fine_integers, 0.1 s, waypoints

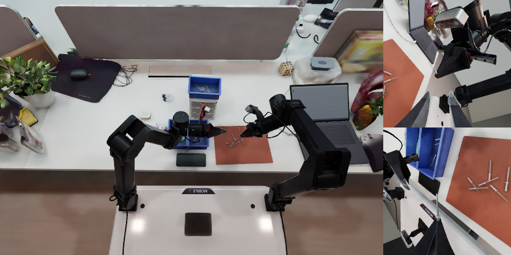R 249 -177 154, -2 67 -74, 25 -71 -66, 2. L 259 -89 169, -2 -100 -2, -46 -1 89, 21. Camera -155 44 937, 49 0 -87, 0 -100 0
24854,-17651,15414,-23832,-3045,-963,201,25874,-8873,16927,15549,-3882,3567,2133

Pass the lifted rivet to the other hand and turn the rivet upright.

22686,-16483,17603,-22751,128,194,0,26220,-12204,17029,15860,74,-106,2216
